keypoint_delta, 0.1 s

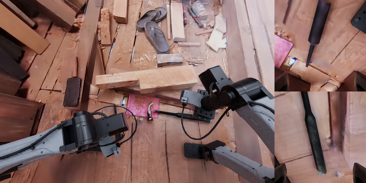R 256 544 113, -3 100 3, 32 -2 95, 80. L -139 548 32, -2 99 14, -90 4 -44, 79. Camera 707, -2 94 34, 100 2 0

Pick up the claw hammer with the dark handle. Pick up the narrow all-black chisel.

R485531497522498492493502490 L518529481492494532500504482
